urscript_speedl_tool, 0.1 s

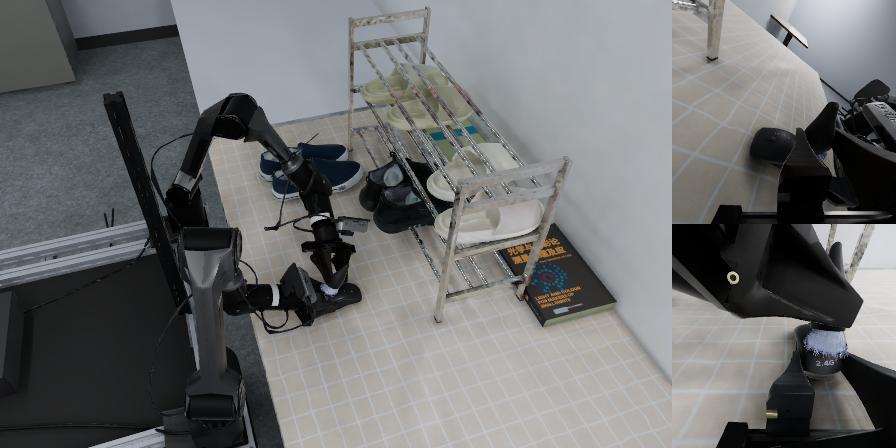R -19 1018 749, 87 40 28, 31 0 -95, 51. L 1 961 763, 21 38 -90, -76 -52 -39, 35. Camera 1037, 0 72 69, 100 0 0

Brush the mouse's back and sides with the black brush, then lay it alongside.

speedl(in_tool([0.011, -0.008, 0.003, 0.00, 0.00, 0.00]), a=5) # right
rq_move(228) # right
speedl(in_tool([-0.005, -0.001, -0.002, 0.00, 0.00, 0.00]), a=5) # left
rq_move(255) # left
